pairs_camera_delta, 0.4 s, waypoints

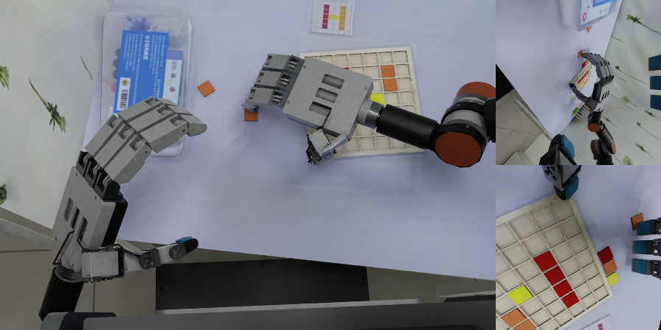R 98 -63 937, 16 22 96, 50 82 -28, 111, tips -101 -43 147, -147 -178 139, -114 -190 139, -86 -207 136. L -96 58 736, 76 -1 65, -4 -100 3, 141, tips -105 37 147, -155 202 129, -125 219 128, -94 233 128. Camera 907, 0 -28 -96

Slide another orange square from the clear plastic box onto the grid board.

R: position x=+16 y=-18 z=+5 rotation rx=+0.2 ry=+0.3 rz=+0.1 grip=+2 thumb thumb_x=+0 thumb_y=+0 thumb_z=+0 index index_x=+0 index_y=+0 index_z=+0 middle middle_x=+0 middle_y=+0 middle_z=+0 ring ring_x=+0 ring_y=+0 ring_z=+0 | L: position x=+0 y=+0 z=+0 rotation rx=+0.0 ry=+0.0 rz=+0.1 grip=+1 thumb thumb_x=+0 thumb_y=+0 thumb_z=+0 index index_x=+0 index_y=+0 index_z=+0 middle middle_x=+0 middle_y=-1 middle_z=+0 ring ring_x=+0 ring_y=+1 ring_z=+0
